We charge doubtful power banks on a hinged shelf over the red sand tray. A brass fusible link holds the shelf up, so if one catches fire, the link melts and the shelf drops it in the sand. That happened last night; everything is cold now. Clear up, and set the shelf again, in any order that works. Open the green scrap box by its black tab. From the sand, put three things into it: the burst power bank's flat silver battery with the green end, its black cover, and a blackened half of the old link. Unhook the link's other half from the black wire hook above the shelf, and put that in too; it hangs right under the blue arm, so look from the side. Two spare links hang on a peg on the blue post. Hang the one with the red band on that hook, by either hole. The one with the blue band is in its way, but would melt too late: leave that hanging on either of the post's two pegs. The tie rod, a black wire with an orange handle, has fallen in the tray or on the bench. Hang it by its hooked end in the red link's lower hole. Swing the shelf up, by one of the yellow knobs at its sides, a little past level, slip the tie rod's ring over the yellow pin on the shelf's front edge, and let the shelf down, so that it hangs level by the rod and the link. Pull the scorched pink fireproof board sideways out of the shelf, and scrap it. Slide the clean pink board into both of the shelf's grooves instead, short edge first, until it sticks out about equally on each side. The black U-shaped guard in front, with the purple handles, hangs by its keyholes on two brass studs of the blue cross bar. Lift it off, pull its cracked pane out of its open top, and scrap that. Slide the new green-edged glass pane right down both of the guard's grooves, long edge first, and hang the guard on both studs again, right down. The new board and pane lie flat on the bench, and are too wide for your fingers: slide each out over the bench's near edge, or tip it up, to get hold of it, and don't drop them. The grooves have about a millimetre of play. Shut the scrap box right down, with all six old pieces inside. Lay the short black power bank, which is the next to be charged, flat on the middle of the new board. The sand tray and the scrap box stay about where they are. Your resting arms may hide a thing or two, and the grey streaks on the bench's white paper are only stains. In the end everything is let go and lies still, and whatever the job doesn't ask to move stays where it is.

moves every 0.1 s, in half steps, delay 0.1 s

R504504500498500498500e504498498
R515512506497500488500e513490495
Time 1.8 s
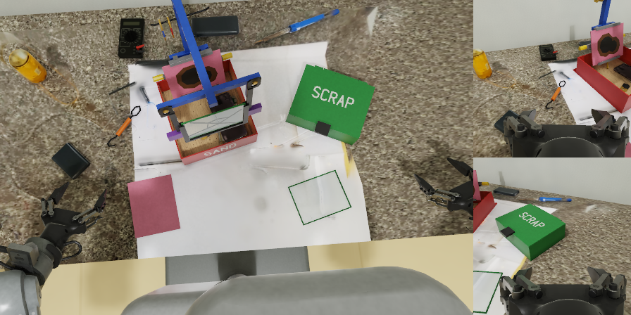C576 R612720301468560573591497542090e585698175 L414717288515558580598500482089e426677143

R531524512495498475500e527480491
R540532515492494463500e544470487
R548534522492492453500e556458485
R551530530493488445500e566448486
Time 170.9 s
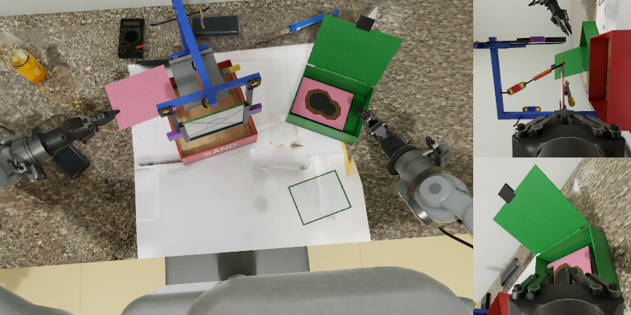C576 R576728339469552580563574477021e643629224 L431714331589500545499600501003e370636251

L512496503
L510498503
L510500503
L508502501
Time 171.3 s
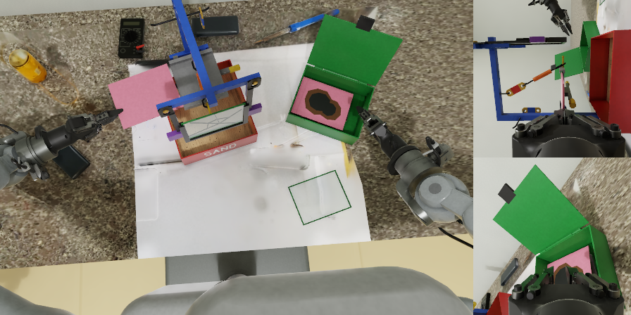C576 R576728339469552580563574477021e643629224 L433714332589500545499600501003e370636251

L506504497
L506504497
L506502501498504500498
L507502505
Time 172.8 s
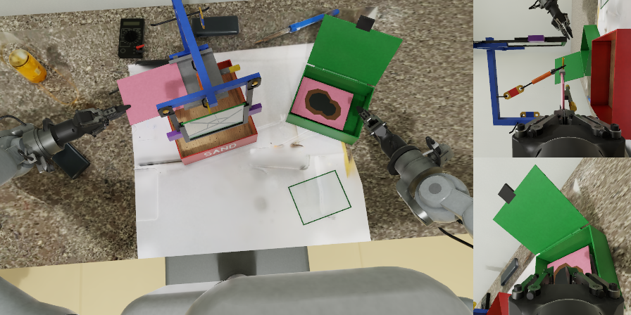C576 R576728339469552580563574477021e643629224 L438714335592500540500600501003e373637256

L548500518
L556500519
L556500517
L556500517
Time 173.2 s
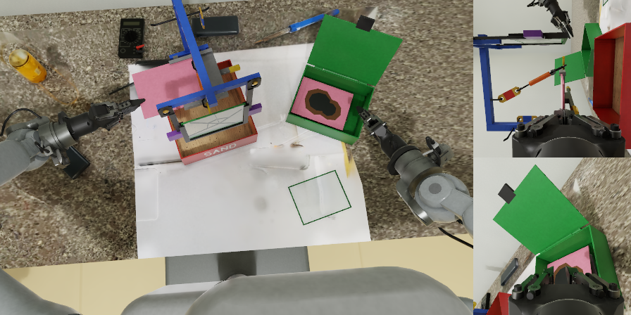C576 R576728339469552580563574477021e643629224 L447714339591500540500600501003e375637259

L553500514
L535500508
L529500508
L527500507
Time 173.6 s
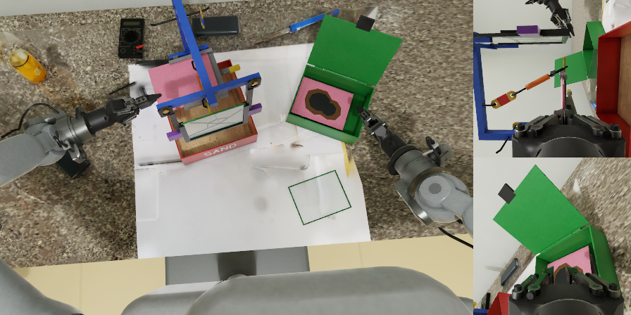C576 R576728339469552580563574477021e643629224 L455714342591500540500600501003e378638263

L529500508
L522500505
L518500504
L514500504e512494518
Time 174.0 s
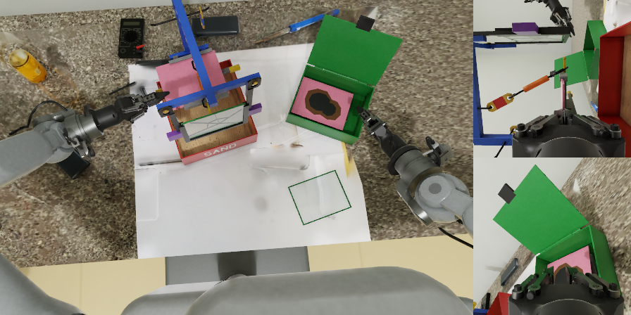C576 R576728339469552580563574477021e643629224 L460714343592500540500600501003e379638265

L514500502e512492518
L512500501
L510500501
L510500501
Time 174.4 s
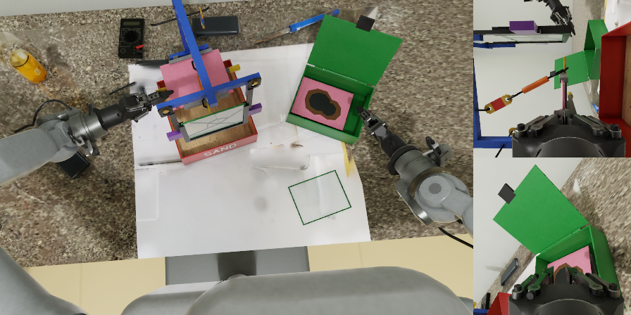C576 R576728339469552580563574477021e643629224 L462714344591499540500600501003e380637267

L510500501
L506500501
hold
L502500500500502500514
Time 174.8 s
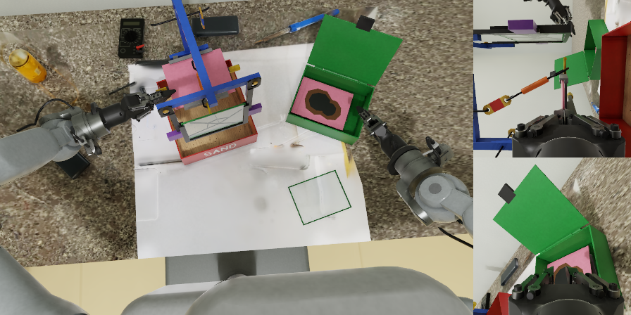C576 R576728339469552580563574477021e643629224 L463714344591500540500600501003e381637267

L502500500500502500514
L500500498502500500512
hold
hold
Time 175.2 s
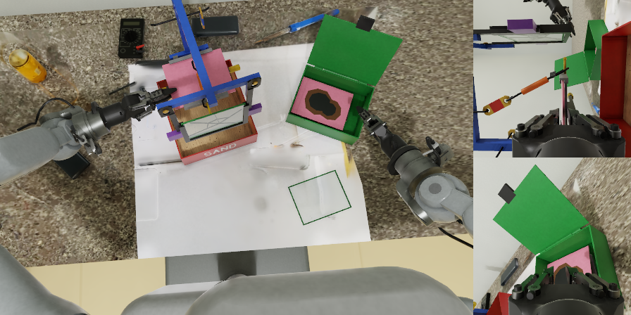C576 R576728339469552580563574477021e643629224 L463714344592499540500600501015e381637268

hold
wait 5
L473500489
L444500477
L450502484
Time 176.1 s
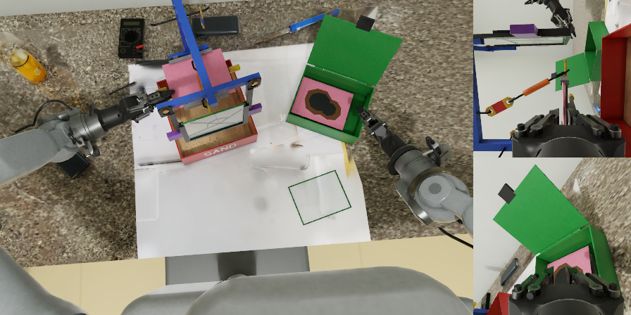C576 R576728339469552580563574477021e643629224 L460714342592499540501600502016e380637266

L456498481492492497505
L454492466487488492505
L456498466489488495500
L462494465487486490508
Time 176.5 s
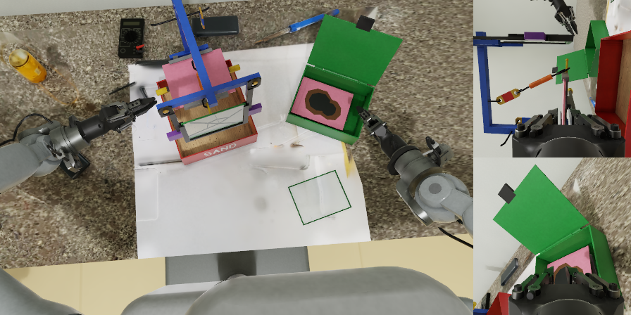C576 R576728339469552580563574477021e643629224 L450713337589499545503600497019e374635258

L456486462483482488508
L456494460483484490506
L460490461483484488509
L457486458482480486507
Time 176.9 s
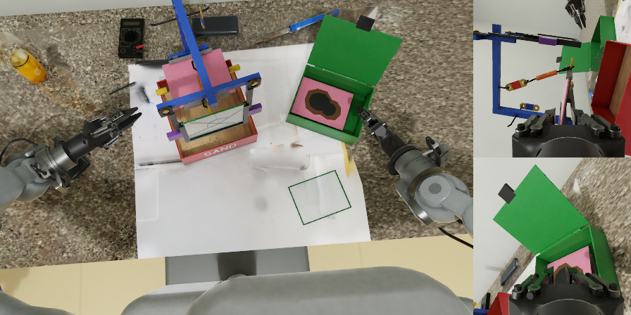C576 R576728339469552580563574477021e643629224 L441712330583498555511599487028e368633247

L458492463485482490505
L462492461485482488508
L454488460482480486508
L462494463483484488506
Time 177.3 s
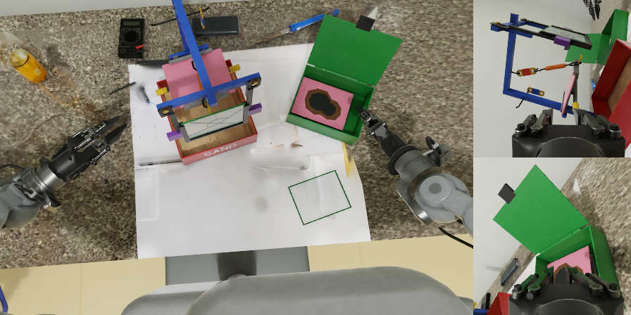C576 R576728339469552580563574477021e643629224 L430710321573499568523594476038e364631229

L466490468486482486509
L458492465482476484507
L452500460480472481510
L460498467482472480507
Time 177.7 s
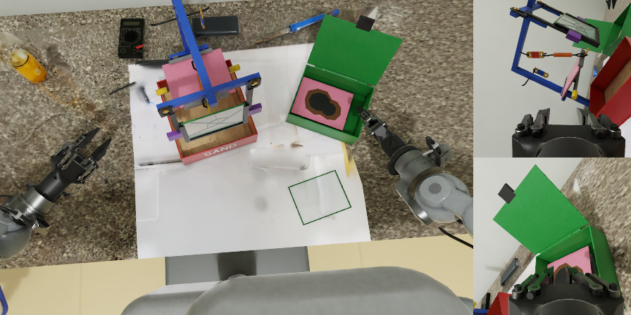C576 R576728339469552580563574477021e643629224 L423710315563501578535589471046e362631212

L467502474482472480509
L468506478484472480506
L475510487487472478508
L479518489485470478505
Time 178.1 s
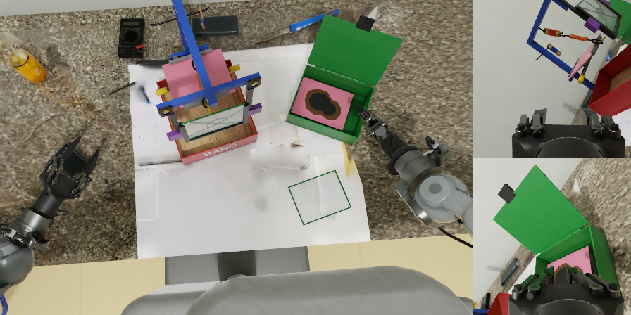C576 R576728339469552580563574477021e643629224 L415711310546503589553579470056e364634195

L485522490484472480508
L485522488486472480506
L485522490487470478508
L487524490485472478505
